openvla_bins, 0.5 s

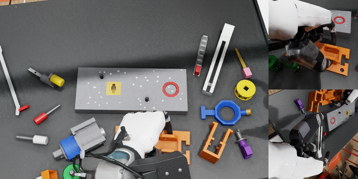R 243 -5 665, -91 8 41, 7 -94 34, 95, tips 12 46 184, 1 163 180, -11 82 116, -28 85 117, -46 87 119. L 70 105 755, 50 37 78, -6 92 -39, 35, tips 6 -76 185, -4 -129 181, -16 -83 118, -33 -83 117, -51 -87 118. Camera 769, 0 -39 -92

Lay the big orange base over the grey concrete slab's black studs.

128 128 128 128 128 128 255 128 128 128 128 128 128 128 128 128 128 128 128 128 128 128 128 120 107 128 128 128 1 128 128 128 128 128 128 128 128 128 128 128 128 128 128 128
